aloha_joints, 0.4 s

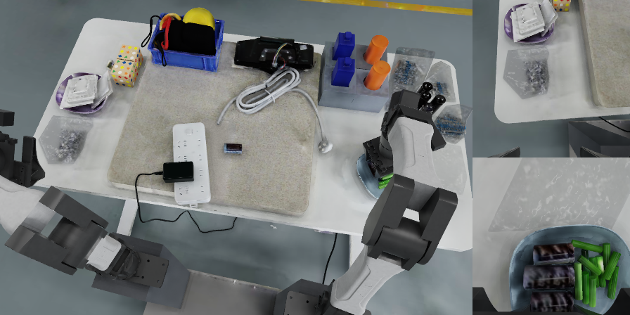R joints -7 112 88 -55 15 52, 380 -306 27, 14 -28 -95, -87 -50 2, 46. L joints 75 80 83 -85 33 72, 116 467 173, 56 -1 -83, 1 -100 1, 73. Camera -59 -45 873, 41 10 -91, 23 -97 0
[1.316, 1.393, 1.456, -1.475, 0.580, 1.261, 0.99, -0.125, 1.956, 1.528, -0.964, 0.263, 0.901, 0.62]

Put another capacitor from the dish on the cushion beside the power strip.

[1.316, 1.393, 1.456, -1.475, 0.580, 1.261, 0.99, -0.124, 1.888, 1.512, -0.955, 0.263, 0.902, 0.00]
